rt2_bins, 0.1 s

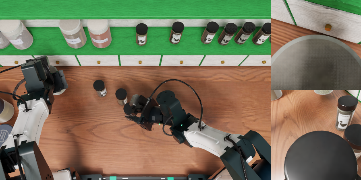R 249 52 110, 26 85 -47, 95 -30 -2, 43. L 379 356 119, 64 20 -74, 29 -96 0, 80. Camera 31 32 906, 36 0 -93, 0 -100 0

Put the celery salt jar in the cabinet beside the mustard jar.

0 135 123 132 128 128 117 175 128 128 129 128 127 139 89
